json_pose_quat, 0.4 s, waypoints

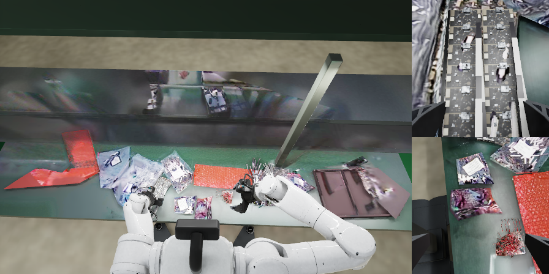R 304 -151 248, 10 58 -81, 99 -17 1, 89. L 372 281 16, 47 -17 -86, -34 -94 0, 73. Camera -86 -34 1387, 54 3 -84, 4 -100 -1
{"right": {"position": [0.304, -0.151, 0.248], "rotation": [0.196, -0.727, -0.614, -0.237], "gripper": 0.089}, "left": {"position": [0.372, 0.281, 0.016], "rotation": [0.045, 0.951, -0.167, 0.257], "gripper": 0.073}}

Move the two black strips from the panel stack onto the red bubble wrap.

{"right": {"position": [0.304, -0.150, 0.248], "gripper": 0.090}, "left": {"position": [0.371, 0.281, 0.019], "rotation": [0.046, 0.951, -0.168, 0.257], "gripper": 0.066}}
